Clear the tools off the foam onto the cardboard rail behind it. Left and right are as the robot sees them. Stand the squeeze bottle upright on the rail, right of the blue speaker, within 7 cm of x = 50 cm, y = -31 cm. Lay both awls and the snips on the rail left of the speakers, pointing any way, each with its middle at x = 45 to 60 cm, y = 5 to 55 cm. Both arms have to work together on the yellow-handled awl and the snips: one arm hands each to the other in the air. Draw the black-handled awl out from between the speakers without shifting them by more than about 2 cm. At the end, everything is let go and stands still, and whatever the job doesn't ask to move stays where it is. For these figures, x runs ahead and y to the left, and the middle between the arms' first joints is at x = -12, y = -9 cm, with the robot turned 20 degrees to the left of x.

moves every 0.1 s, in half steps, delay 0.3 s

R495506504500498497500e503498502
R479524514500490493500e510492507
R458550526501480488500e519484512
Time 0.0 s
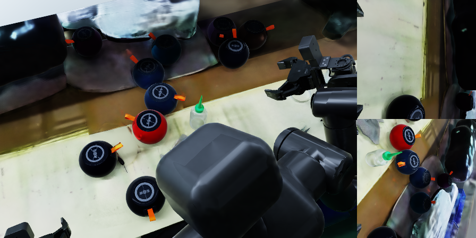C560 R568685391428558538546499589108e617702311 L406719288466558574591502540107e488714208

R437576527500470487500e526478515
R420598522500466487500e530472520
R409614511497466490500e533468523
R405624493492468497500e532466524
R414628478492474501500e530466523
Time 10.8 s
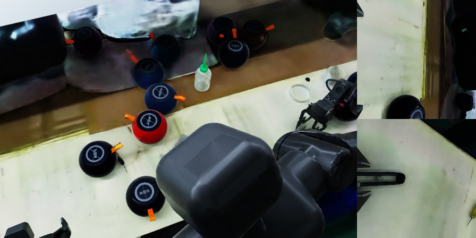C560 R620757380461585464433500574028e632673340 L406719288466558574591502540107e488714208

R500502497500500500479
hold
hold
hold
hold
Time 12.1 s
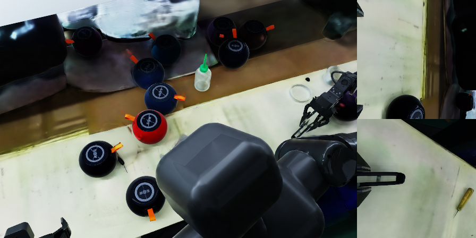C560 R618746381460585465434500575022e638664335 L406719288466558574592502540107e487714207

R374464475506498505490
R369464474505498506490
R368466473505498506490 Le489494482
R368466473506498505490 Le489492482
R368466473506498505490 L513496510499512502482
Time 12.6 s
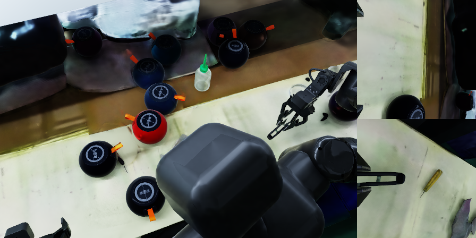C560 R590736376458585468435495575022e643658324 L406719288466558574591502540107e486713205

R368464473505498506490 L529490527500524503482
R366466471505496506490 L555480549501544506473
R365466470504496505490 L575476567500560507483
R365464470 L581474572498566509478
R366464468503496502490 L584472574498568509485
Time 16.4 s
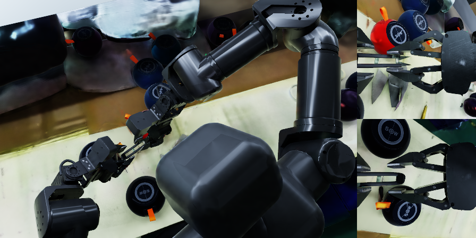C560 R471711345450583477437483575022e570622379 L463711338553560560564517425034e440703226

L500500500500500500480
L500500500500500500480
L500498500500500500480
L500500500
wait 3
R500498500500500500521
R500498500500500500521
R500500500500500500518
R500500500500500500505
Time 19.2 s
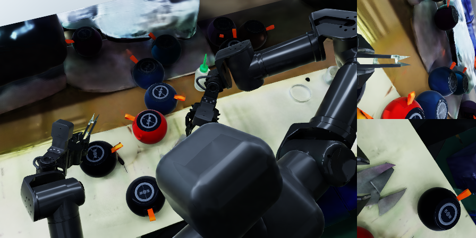C560 R518723356481589459404492528042e604632373 L421723360513559580597509477021e446707243

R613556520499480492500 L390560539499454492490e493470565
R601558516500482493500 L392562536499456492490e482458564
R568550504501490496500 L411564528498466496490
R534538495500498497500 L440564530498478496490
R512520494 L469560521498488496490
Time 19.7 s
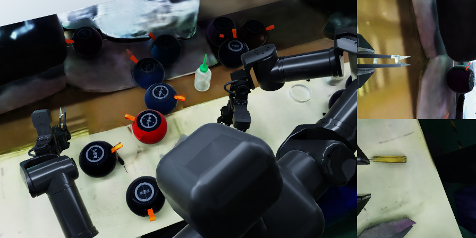C560 R548736362498591458400498502042e616641367 L392738374482560578598502521021e450703262

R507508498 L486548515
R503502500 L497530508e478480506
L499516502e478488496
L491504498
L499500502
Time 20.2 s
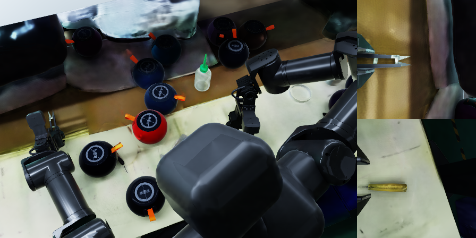C560 R555742362500591458400500499042e617642366 L382753380473561574594499535021e447694274

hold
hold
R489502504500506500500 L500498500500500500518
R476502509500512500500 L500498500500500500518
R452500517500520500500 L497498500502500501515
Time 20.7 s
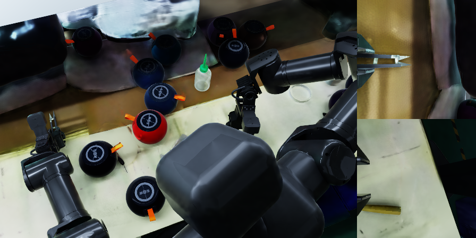C560 R555742362500591458400500499042e617642367 L381754380472562574594500535021e445692273

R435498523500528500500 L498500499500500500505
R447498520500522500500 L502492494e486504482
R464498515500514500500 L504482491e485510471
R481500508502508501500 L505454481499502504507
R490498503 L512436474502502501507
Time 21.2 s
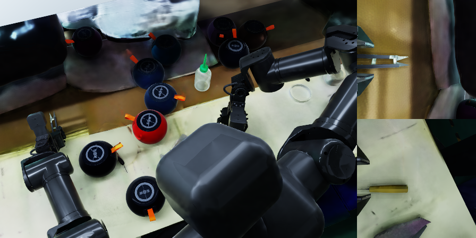C560 R545743365493590458401500516042e612640370 L381753380473562574594499535037e445693272

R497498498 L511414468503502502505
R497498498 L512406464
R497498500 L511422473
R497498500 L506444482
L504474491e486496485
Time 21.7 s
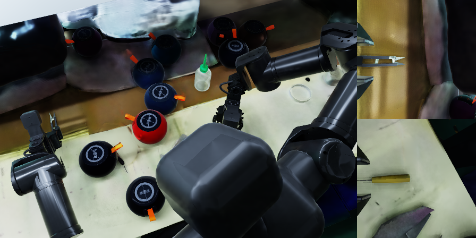C560 R542743367491591459402500521042e610639371 L384740373473562573594500535044e442697262

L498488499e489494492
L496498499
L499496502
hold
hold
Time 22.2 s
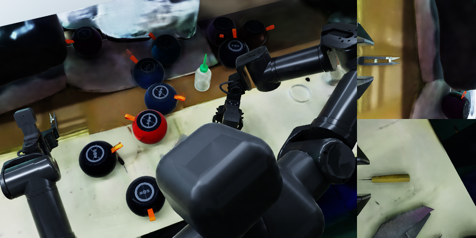C560 R542743367491591459402500521042e609639371 L385731369473562574594500535044e440698257

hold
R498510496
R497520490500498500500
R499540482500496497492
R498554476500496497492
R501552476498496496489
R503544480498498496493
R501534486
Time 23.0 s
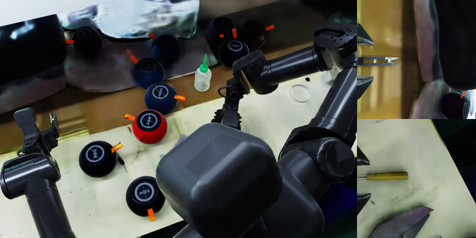C560 R540748364490591459402499520038e606639373 L385731369472561574594501534044e439698257

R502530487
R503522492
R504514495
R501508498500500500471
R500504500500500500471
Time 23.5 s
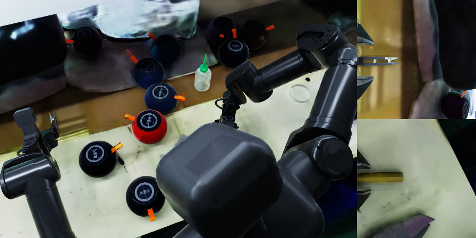C560 R539756360492590458402500519029e599641376 L385730369472561574594501534044e439698257

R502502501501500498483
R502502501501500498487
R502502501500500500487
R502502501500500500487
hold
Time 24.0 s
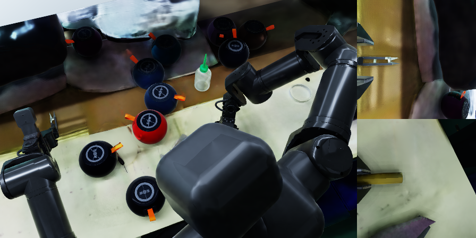C560 R540758359492590458402500519015e598642377 L385730369472561574594501534044e439698257

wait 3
R502486501 L518492489500508500500
R502470504 L535484477500518503500
R494434505 L567476455501536506500
R487408508500502503490 L596468437500550507500
R445408503502510507490 L606464427500554510500
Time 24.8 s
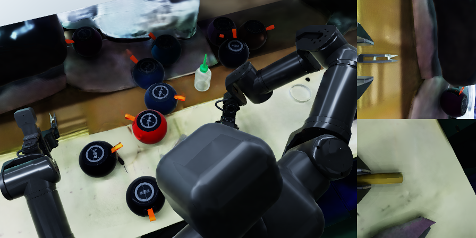C560 R540756360492591458402501519015e600641376 L387728368475561576595501530044e438698253

R414418498504516508490 L608464427500556510500
R391422488504518508490 L606464427500554510500
R376424484504520508490 L604464429501552508500
R372428483506526509490 L607464428501554508500
R375430483507534510490 L607464425500556510500
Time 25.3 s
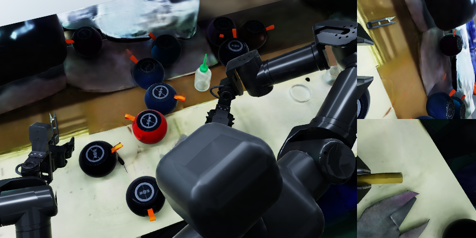C560 R529737360487591460404499529015e605636373 L411718352508559581599507485044e431695231

R375428480509542512490 L607462425500556510500e488466446
R373426479509548514490 L607462428501556508500e491470458
R382434473508542513490 L596468453501544506500
R394446467506532509490 L585476474501532506500
R411468455502518507490 L563486500500518503500
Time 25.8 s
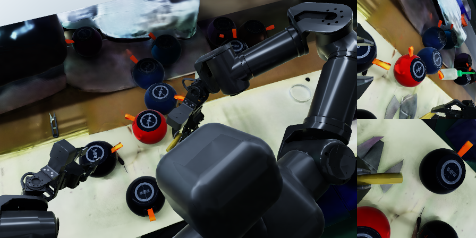C560 R497720357467591474421489561015e589627378 L440707334542559569578515439044e426686214

R423484449502506504490 L539496515499506502500
R450496460 L519500512
R465496471 L506500505
R482498487
R494498495
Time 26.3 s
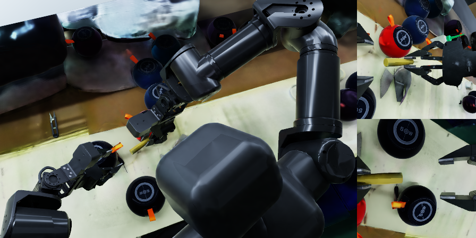C560 R474712348458589485437483575015e569621378 L456703331553561559564517425044e425684215

hold
hold
L504508505
L509512512
L520524520500500500486
L525532529500500500486
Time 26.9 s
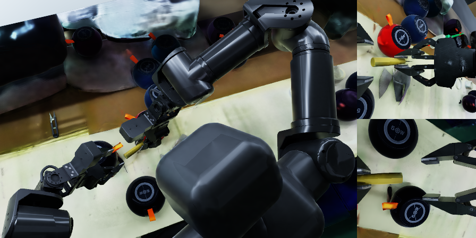C560 R471712345458589485436482575015e564621378 L457703331553561559564518425044e425685216

L529534527500502497490
L525528524
L515518516
L510510510
L504504505500498500469
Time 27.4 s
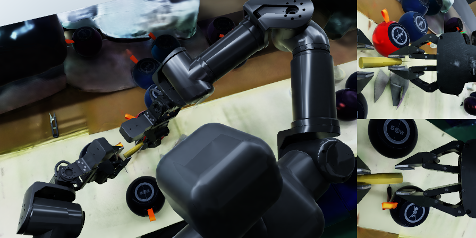C560 R471711345458589485437482575015e564621378 L462709337553560559564518425031e427689221

L502502501500500500469
L500500500500500500481
L500500500500500500483
L500500500500500500483
L500500500500500500483
